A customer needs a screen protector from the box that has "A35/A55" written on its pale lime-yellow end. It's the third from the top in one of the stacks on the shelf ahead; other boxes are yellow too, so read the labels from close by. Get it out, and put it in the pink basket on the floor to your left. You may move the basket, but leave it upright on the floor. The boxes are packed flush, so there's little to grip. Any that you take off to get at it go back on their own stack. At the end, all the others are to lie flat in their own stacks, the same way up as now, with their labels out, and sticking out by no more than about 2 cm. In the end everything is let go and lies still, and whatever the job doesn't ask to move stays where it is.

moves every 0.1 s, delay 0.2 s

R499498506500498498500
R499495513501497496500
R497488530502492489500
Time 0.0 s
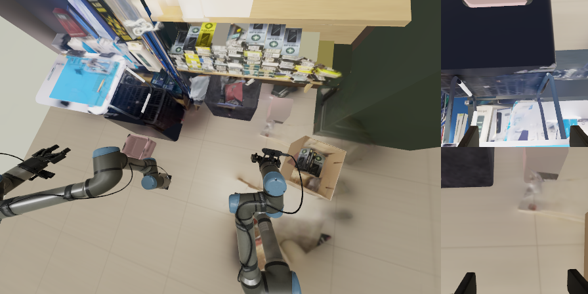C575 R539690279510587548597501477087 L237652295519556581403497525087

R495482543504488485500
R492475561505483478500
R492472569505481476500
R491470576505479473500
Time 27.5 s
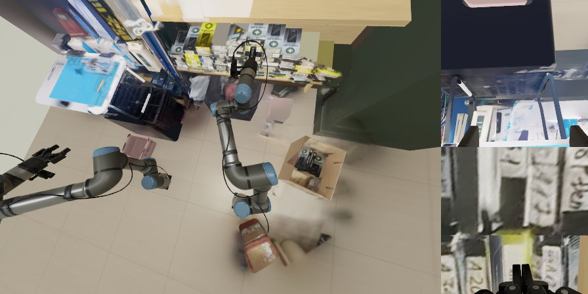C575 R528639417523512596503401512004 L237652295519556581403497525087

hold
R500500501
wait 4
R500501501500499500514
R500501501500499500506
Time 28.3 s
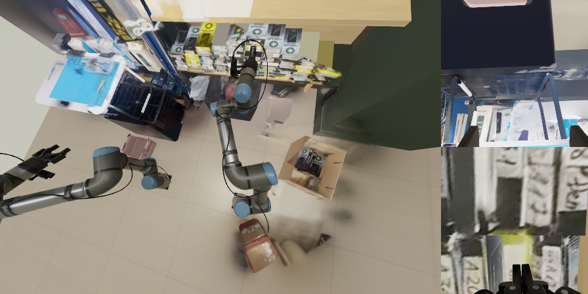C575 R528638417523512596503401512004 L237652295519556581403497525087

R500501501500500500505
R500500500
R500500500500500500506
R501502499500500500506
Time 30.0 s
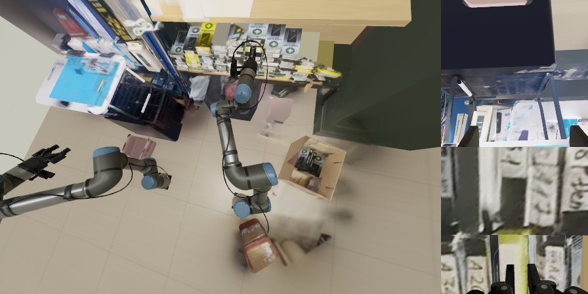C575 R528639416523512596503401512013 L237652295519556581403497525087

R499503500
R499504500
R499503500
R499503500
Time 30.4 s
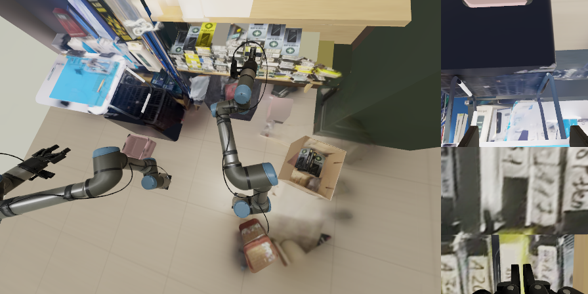C575 R528640416523512597503401511007 L237652295519556581403497525087

R499502501
R499502501
hold
R499501502
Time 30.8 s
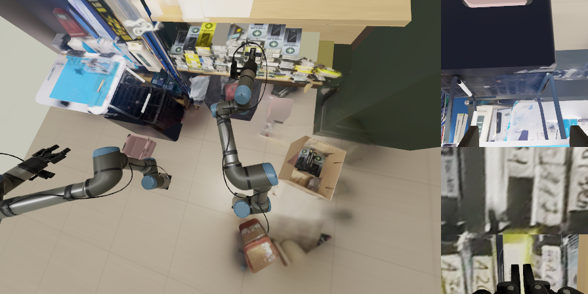C575 R528640416523512597503401511007 L237652295519556581403497525087

R499501502
R500501502
R500502501
R500502501
hold
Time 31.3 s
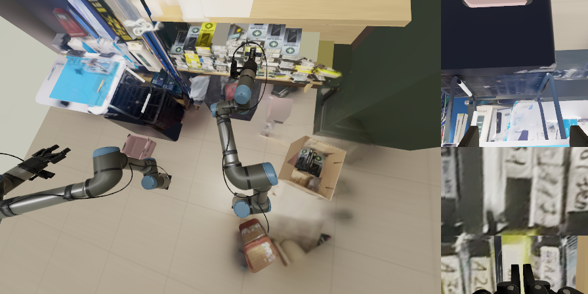C575 R528640416523511597503401511007 L237652295519556581403497525087

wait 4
R500502500
R500502500
R500503501
R500502501
R500502501
R500502501
R500502501
R500502501
R500502501
R500502501
R500502501
R500502501
R500502501
R500501501
R500500501
hold
R500500501
R500500501
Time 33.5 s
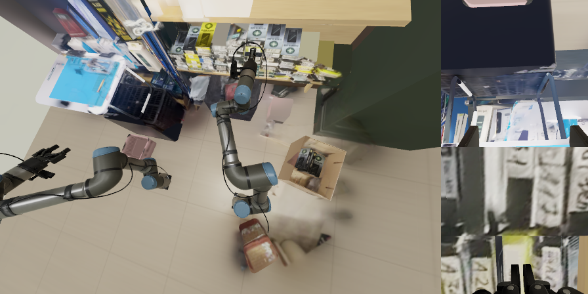C575 R528640417523511597503401511007 L237652295519556581403497525087

R500499501
hold
R500500501
R500500501
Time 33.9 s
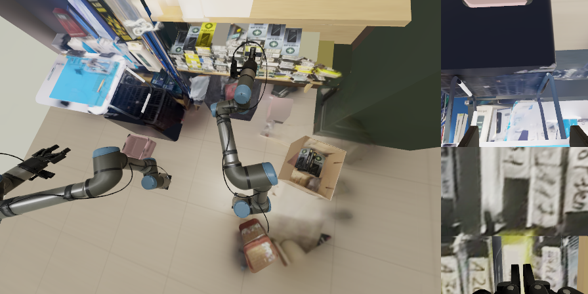C575 R528640417523511597503401511007 L237652295519556581403497525087

R500500501
R500500501
R500500501
R500499501
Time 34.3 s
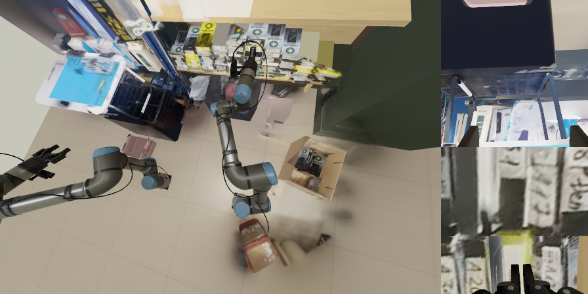C575 R528639417523511597503401511006 L237652295519556581403497525087

hold
hold
hold
hold
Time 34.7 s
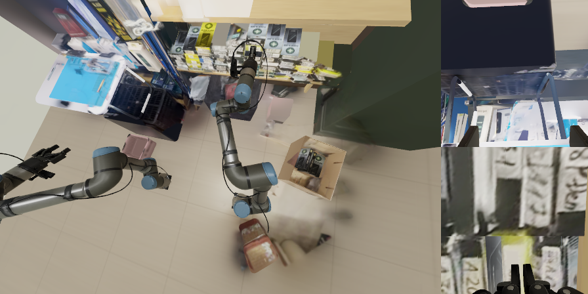C575 R528638417523511597503401511006 L237652295519556581403497525087

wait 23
R500501501500500500506
R500501501500500500506
R500501501500500500506
R500502501
R500502501
R500502501
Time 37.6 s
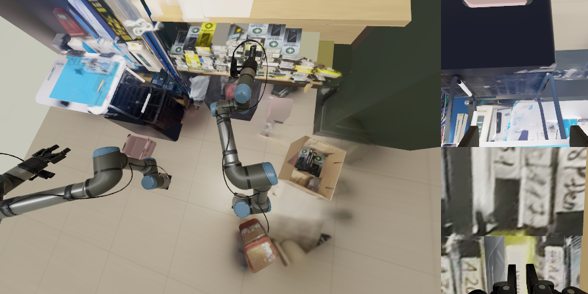C575 R528638417523511597503401511013 L237652295519556581403497525087

R500502501
R500502501
R500502501
R500502501
R501502501
R501502501
R500502501
R500502501
R500502501
R500502501
R500502501
R500502501
R500502501
R500502501
R500502501
R500502501
R500502501
R500502501
R500502501
R500502501
R500502501
R501502501
R501502501500500500506
R500502501500500500506
R500502501500500500506
R500503502
R500503501
R500503501
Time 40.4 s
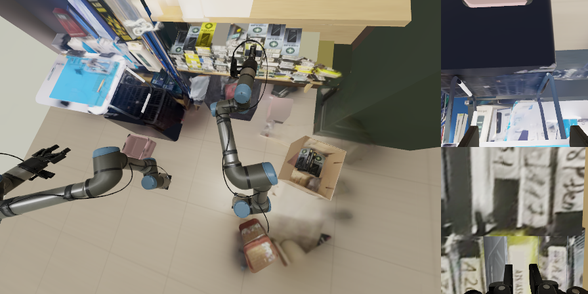C575 R528638417523511597503401510019 L237652295519556581403497525087

R500503501
R501503501
R501503501
R500503501
R500503501
R500503501
R501503501
R501503501
R500503501
R500503501
R500503501
R501503501
R501503501
R500503501
R500503501
R500503501
R501503501
R501503501
R500503501
R500503501
R500503501
R501503501
R501503501499500500507
R500503501499500500507
R500503501499500500506
R501502501
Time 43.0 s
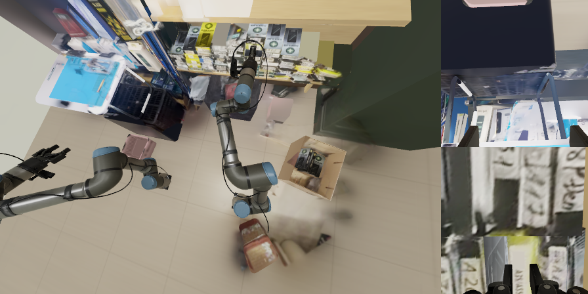C575 R528638417523511597503401510023 L237652295519556581403497525087

R501502501
R500502501
R500503501
R501503501
R501503501
R501503501
R500503501
R500503501
R501503501
R501503501
R500503501
R500502501
R501503501
R501503501
R501502501501500499500
R501501502503500499500
R501500502504500499500
R501500502504500499500
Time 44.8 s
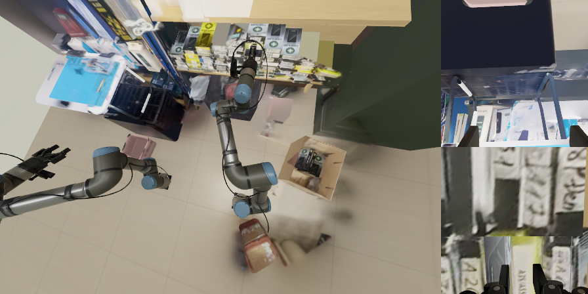C575 R528638417523510597502400510026 L237652295519556581403497525087

R501502502503500499500
R501501502504500499500
R501501501504500499500
R501501501504500499500
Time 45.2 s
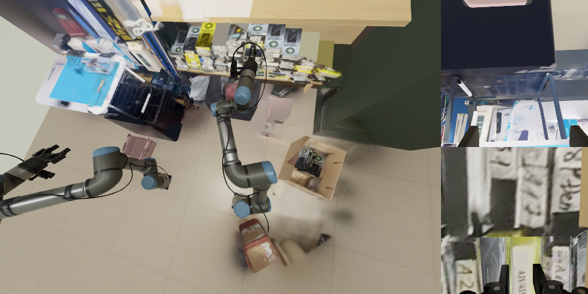C575 R528637417523504597501400504026 L237652295519556581403497525087

R501501501504500499500
R501500502504500499500
R501499501504500499500
R501499501504500499500
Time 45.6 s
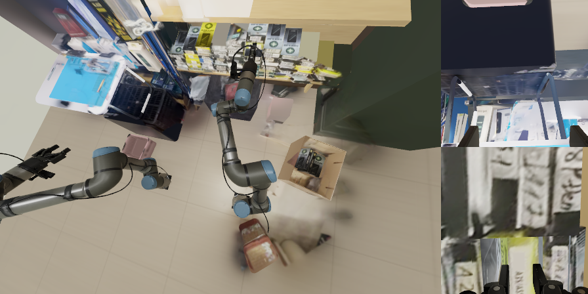C575 R528637417523499597500400499026 L237652295519556581403497525087

R501499501504500499500
R501498501504500499500
R501498501504500499500
R501498501504500499500
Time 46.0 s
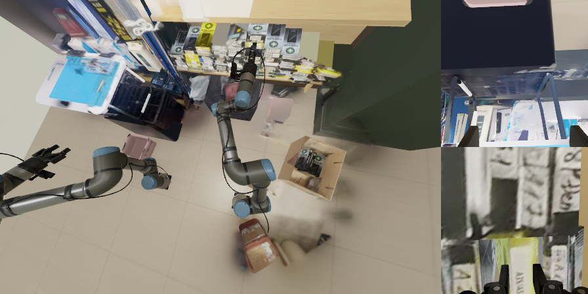C575 R528636417523493597499400494026 L237652295519556581403497525087

R501498501504500499500
R501498501504500499500
R501499501503500499500
hold
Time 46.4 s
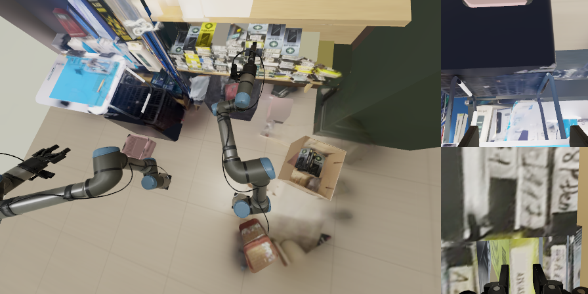C575 R528635418523488597498401489026 L237652295519556581403497525087

hold
hold
hold
R501498500502500500500
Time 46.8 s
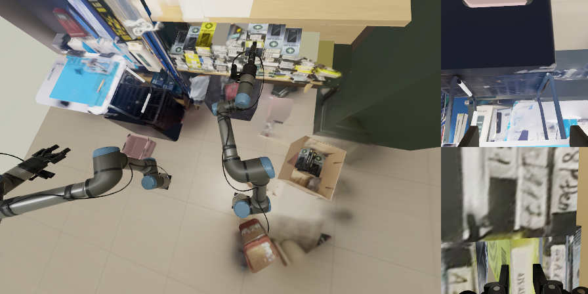C575 R528635418523486596497401487026 L237652295519556581403497525087

R501497500503500499500
R500495500506500499500
R500495499507500498500
R500495498508500498500
R500497498507500498500
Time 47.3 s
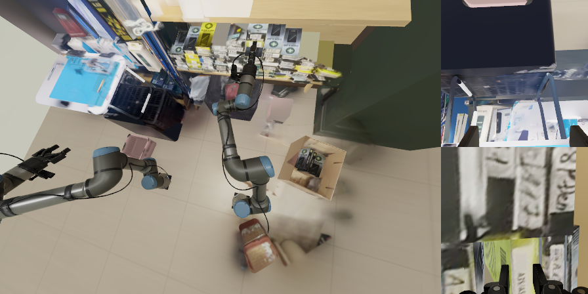C575 R528634418523482596496402482026 L237652295519556581403497525087

R501496499505500499500
R501495499
R501494499501500500507
R501494499500500500507
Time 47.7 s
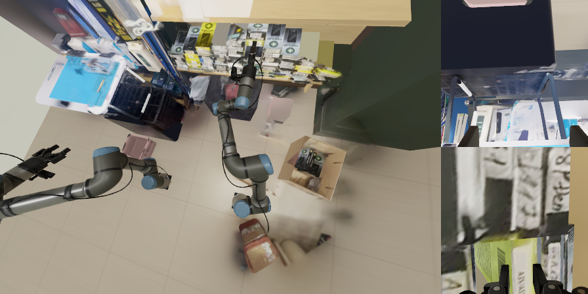C575 R528633417522474594494403475026 L237652295519556581403497525087

R501491499500500500516
R501491500499500500509
R501489499500500500518
R501490500499500500510
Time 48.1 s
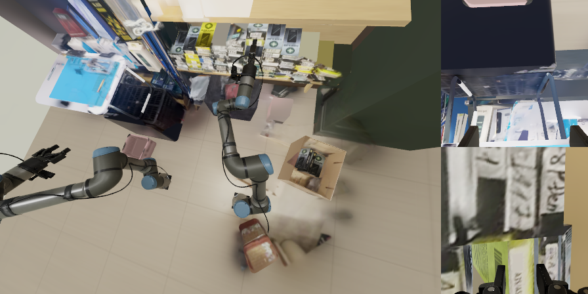C575 R528632418522474594494403475038 L237652295519556581403497525087

R501489500499500501519
R502490501499500501511
R502490500499500501519
R502490501498500500510
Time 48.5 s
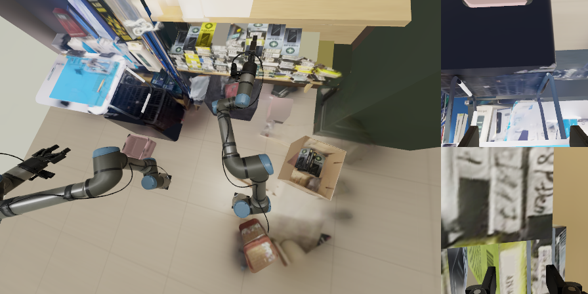C575 R528629418522476595494403477057 L237652295519556581403497525087

R501494502497500501517
R502492501497500501508
R502496501497500501512
R502496500497500501505
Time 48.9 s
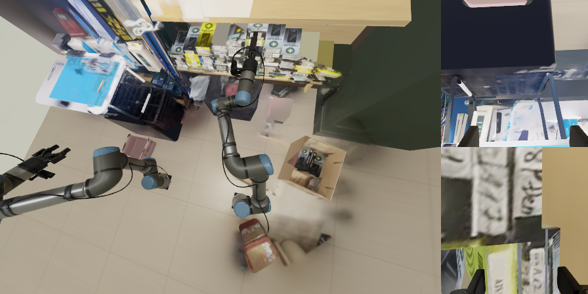C575 R528627419522479595495402480076 L237652295519556581403497525087

R502497499498500501505
R501496498
R501496498
R501496498
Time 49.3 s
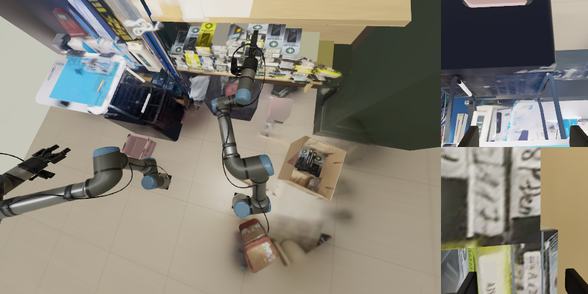C575 R528627420522483596496401484084 L237652295519556581403497525087

R501496498
R501497498
R501498499
hold
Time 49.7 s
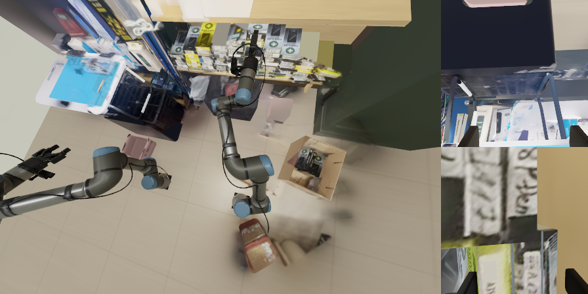C575 R528627420523483596496401484084 L237652295519556581403497525087

hold
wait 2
R500502502497500501500
R500503503494500501500
R501503504492500502500
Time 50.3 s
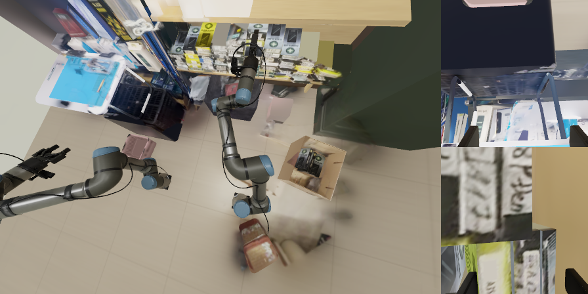C575 R528626419523483596496401484084 L237652295519556581403497525087

R501502503492500502500
R501502503493500502500
R501502502494500501500
R501501502495500501500
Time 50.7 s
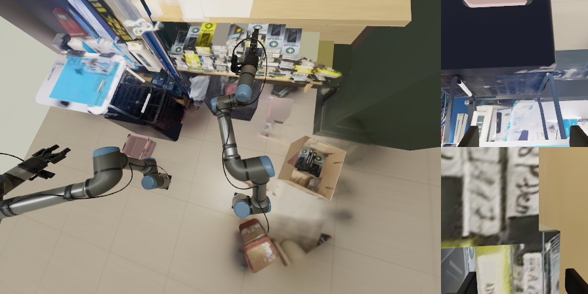C575 R529628421523493597498400493084 L237652295519556581403497525087

R501501502496500501500
R500501502496500501500
R500501501497500501500
R500502501497500501500
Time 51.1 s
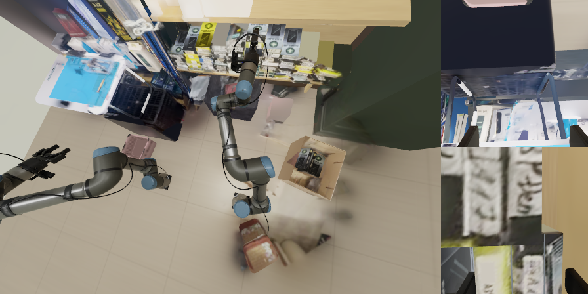C575 R529629422523499597500400500084 L237652295519556581403497525087

R500501501497500501500
R501501501
R501500501497500501500
R500501501
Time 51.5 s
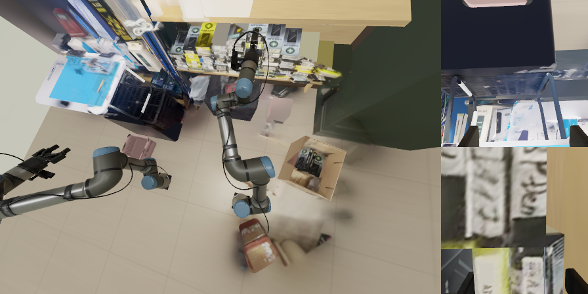C575 R529630423523504597501400504084 L237652295519556581403497525087

R500501501
R500502501499500500500
R500502501499500500490
R499502501499500500490
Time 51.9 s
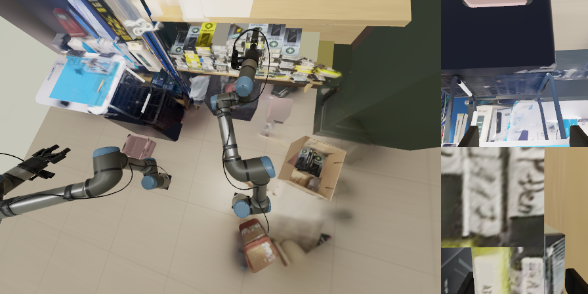C575 R529630423523506597501400506084 L237652295519556581403497525087

R499502500500500500460
R499502500500500500460
R499502500500500500460
R499502500499500500460
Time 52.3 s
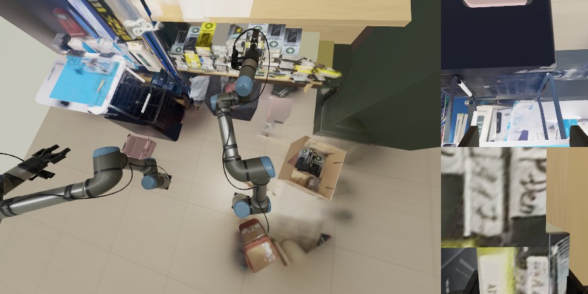C575 R529630423523507597502400507076 L237652295519556581403497525087

hold
hold
hold
hold
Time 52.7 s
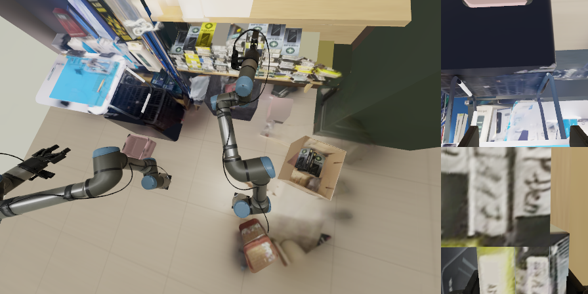C575 R529631423523507597502400507075 L237652295519556581403497525087

R499498497502500500490
R498497495504500499490
R497496491508500498490
R497495488510500497490
R497496485510500498490
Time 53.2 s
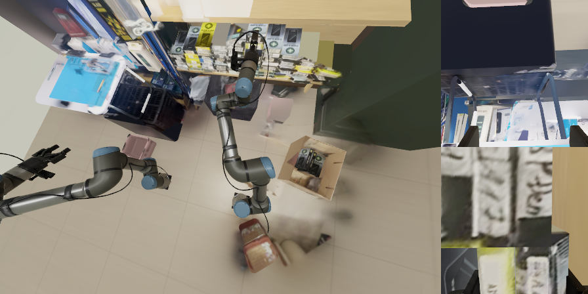C575 R529631422523504597501400504075 L237652295519556581403497525087

R497498484508500498490
R498499487505500499490
R498500487503500499490
R497499486
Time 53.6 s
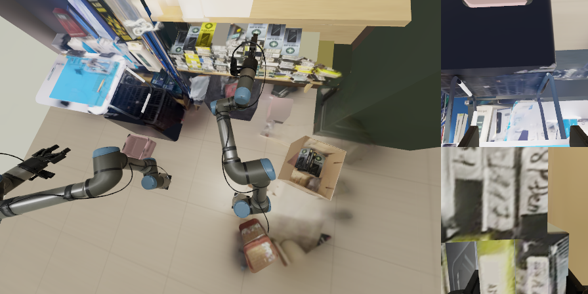C575 R528630417523493597498400494075 L237652295519556581403497525087

R497499486
R497499486
R498499486
R498500487
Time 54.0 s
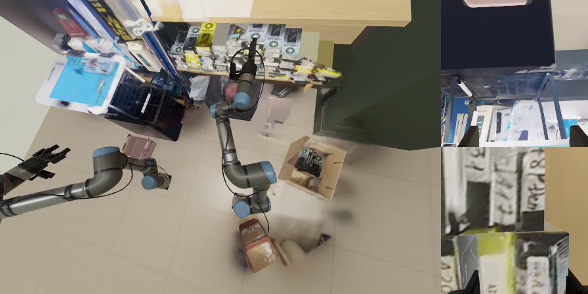C575 R526631413523492597498400492075 L237652295519556581403497525087

R498501491
R499504495
R500507497
R501507498
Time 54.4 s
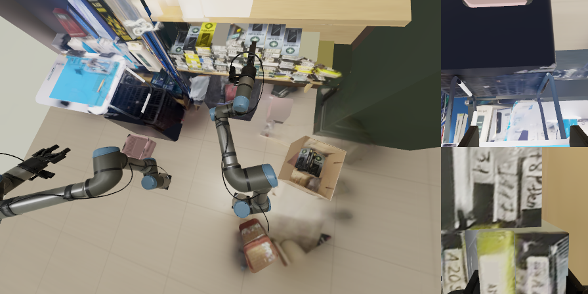C575 R526632409523492597498400492075 L237652295519556581403497525087

R501507499499500501490
R501504499
R501503500
R501501500500500500514
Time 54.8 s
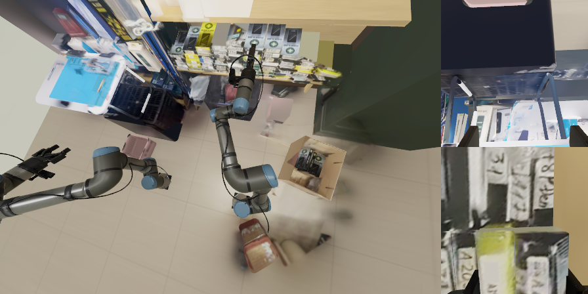C575 R525635409523492597498400493075 L237652295519556581403497525087

R500500499500500500508
R500500498500500500508
R500500496
R499499492499500500500
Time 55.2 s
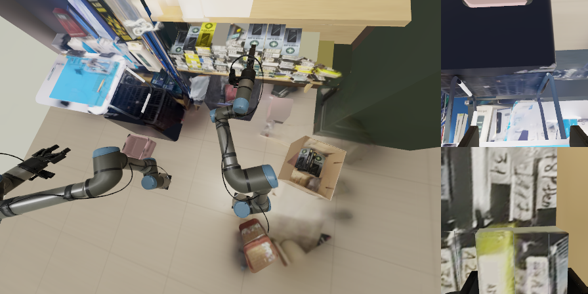C575 R525635408523493597498400493081 L237652295519556581403497525087

R498500490
R497500488498500500500
R498500493
R498499493498500501500
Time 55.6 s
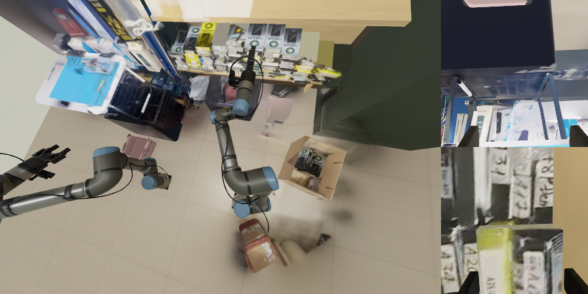C575 R525635406523494597498400494082 L237652295519556581403497525087

R499500494
R498501491497500501500
R499501495
R499502496
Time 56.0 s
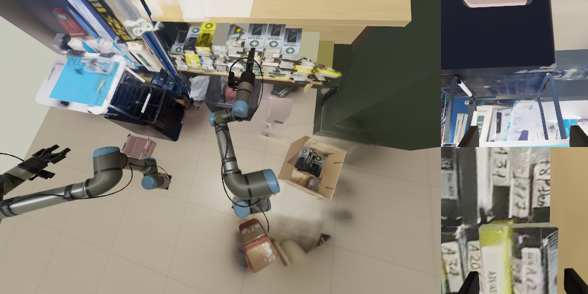C575 R524635403523496597499400496082 L237652295519556581403497525087

R500504498498500500500
R500505498
R500505498498500501487
R500505498499500501487
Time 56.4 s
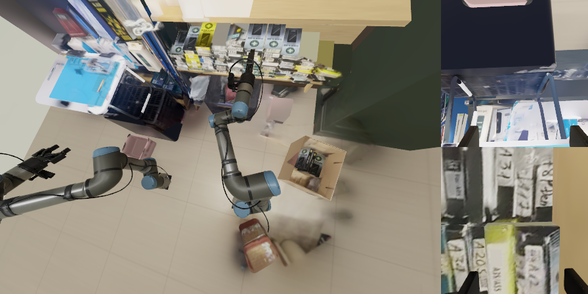C575 R524636401523499597499400499083 L237652295519556581403497525087

R500504497500500500489
R500504498
R500503498
R500503499
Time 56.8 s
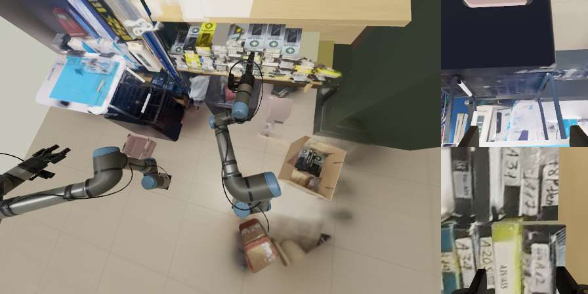C575 R524638401523500597500400500070 L237652295519556581403497525087

R500502499
R500502499
R500502499500500500482
R500502499500500500482
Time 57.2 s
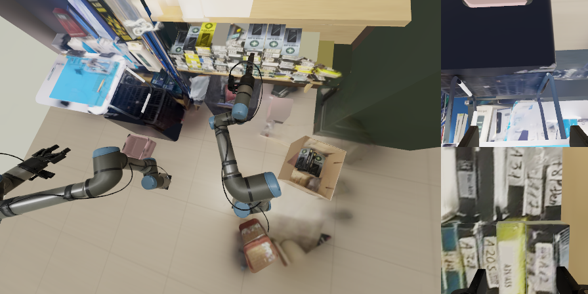C575 R524639400523500597500400500070 L237652295519556581403497525087

R500503499500500500483
R500503499
R500503499
R500502499
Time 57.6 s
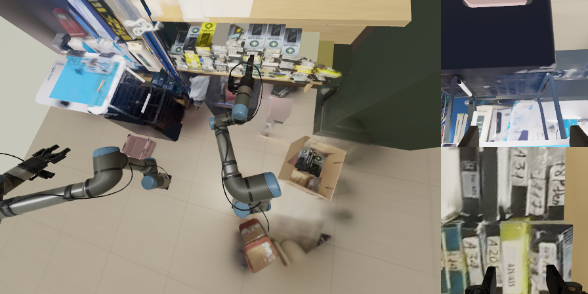C575 R524640400523500597499400500052 L237652295519556581403497525087

R500502499
hold
R500501501500500500488
R500501501500500500488
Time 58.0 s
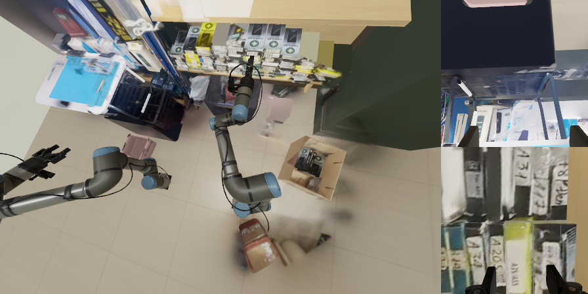C575 R524641400523500597499400500052 L237652295519556581403497525087

R500501501500500500489
hold
R500502501
R500502501
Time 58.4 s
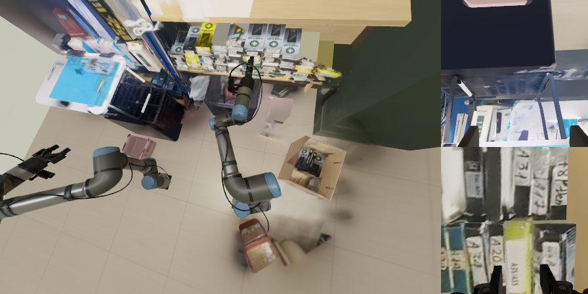C575 R524641400523500597500400500040 L237652295519556581403497525087

R500501501
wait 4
R501500502
R501500504
R502500505
R501500504
R501500503
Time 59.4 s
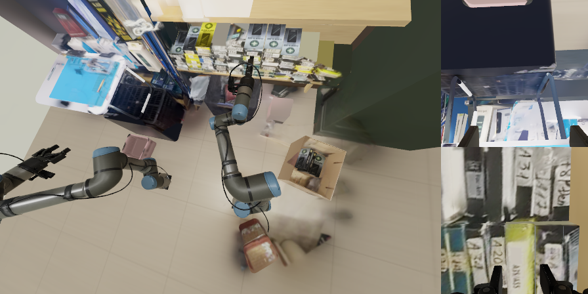C575 R524641401523500597499400500040 L237652295519556581403497525087

R501500503
R501500504
R502500503
R501500503
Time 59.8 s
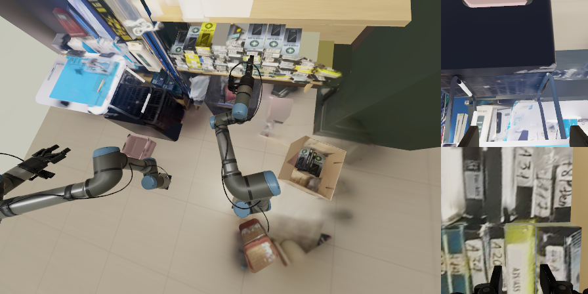C575 R524641402523500597500400500040 L237652295519556581403497525087

R502500502
R501500503
R501500502
R501500502
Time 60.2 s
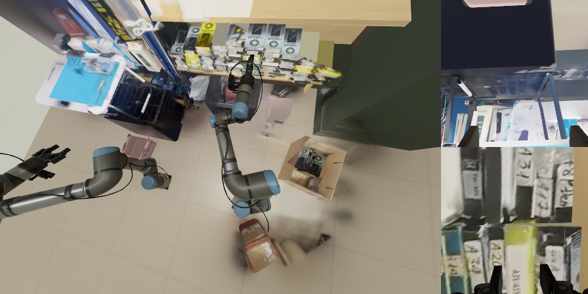C575 R524641403523500597500400500040 L237652295519556581403497525087

R501500502
R501500503
R501500503
R502501503
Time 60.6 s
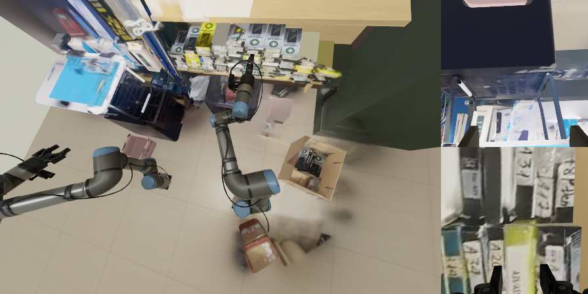C575 R524641404523500597500400500040 L237652295519556581403497525087

R502501503
R501500502
hold
hold
